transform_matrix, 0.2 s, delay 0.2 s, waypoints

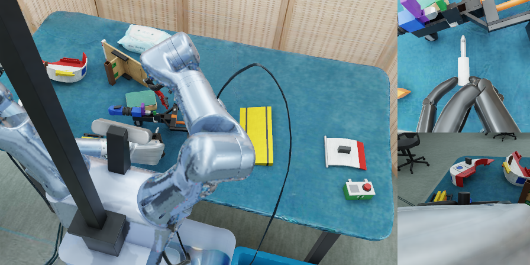R 400 77 190, -29 90 -32, 96 28 -8, 13, tips -5 100 108, -24 111 137, -25 80 84, -39 82 69, -57 80 62. L 284 42 49, 53 21 -82, 0 -97 -25, 14, tips 24 95 109, 55 108 136, 46 80 85, 53 84 62, 67 80 48. Camera -353 -277 1058, 57 15 -80, 27 -96 1
right matrix: -0.012 0.957 -0.291 0.400 0.329 0.279 0.902 0.077 0.944 -0.085 -0.318 0.190; gripper: 0.013; thumb: -0.005 0.100 0.108; index: -0.024 0.111 0.137; middle: -0.025 0.080 0.084; ring: -0.039 0.082 0.069; little: -0.057 0.080 0.062
left matrix: 0.850 0.001 0.526 0.284 -0.131 -0.968 0.213 0.042 0.509 -0.250 -0.823 0.049; gripper: 0.014; thumb: 0.024 0.095 0.109; index: 0.055 0.108 0.136; middle: 0.046 0.080 0.085; ring: 0.053 0.084 0.062; little: 0.067 0.080 0.048

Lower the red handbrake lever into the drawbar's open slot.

right matrix: -0.052 0.943 -0.329 0.388 0.277 0.330 0.902 0.095 0.959 -0.045 -0.279 0.184; gripper: 0.000
left matrix: 0.872 0.087 0.482 0.294 -0.087 -0.941 0.327 0.045 0.482 -0.327 -0.813 0.049; gripper: 0.000; index: 0.054 0.108 0.136
